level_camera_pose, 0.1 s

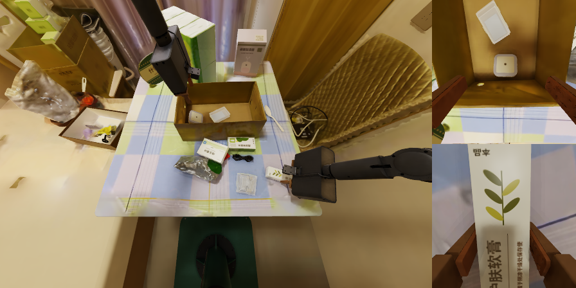R 255 458 75, -23 97 9, 34 -1 94, 37. L -91 306 337, 20 98 1, -1 1 -100, 72. Base. Head 0 66. Camera 494, 0 91 41, 100 0 0
R564614269477597509534499594037 L477576334520598501499501400072 B500500500 E500500

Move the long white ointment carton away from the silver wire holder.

R564615269476597509534500594033
